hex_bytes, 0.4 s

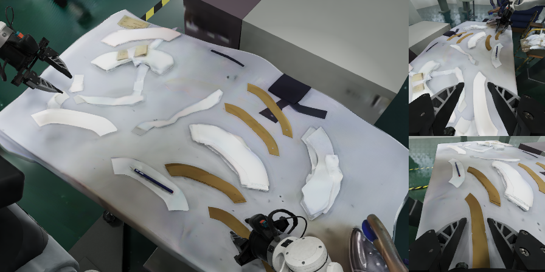R 90 925 310, -46 69 55, 77 0 64, 47. L -369 794 660, 70 68 -21, -30 0 -95, 50. Camera 945, 0 85 53, 100 0 0

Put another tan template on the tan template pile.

7AE80C85180080080070A800800800800800800633
